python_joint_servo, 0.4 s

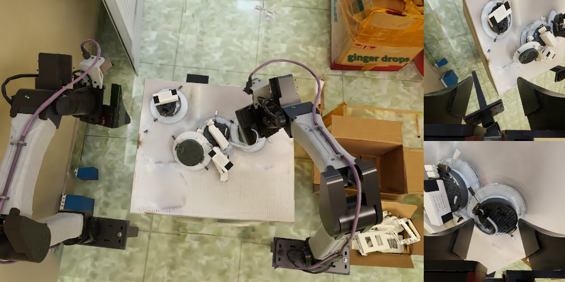R joints 20 108 69 -31 -25 -10, 332 -118 47, 16 50 -85, 61 -73 -32, 86. L joints 2 81 72 -56 25 6, 294 251 185, 39 -42 -82, -24 -91 35, 86. Camera 31 -28 1037, 25 3 -97, 11 -99 0
right.servo_j([0.354, 1.878, 1.206, -0.536, -0.428, -0.183])
right.gripper.move(0.086)
left.servo_j([0.036, 1.415, 1.250, -0.985, 0.444, 0.104])
left.gripper.move(0.086)

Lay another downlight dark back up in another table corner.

right.servo_j([0.370, 1.896, 1.196, -0.503, -0.420, -0.175])
right.gripper.move(0.046)
left.gripper.move(0.087)
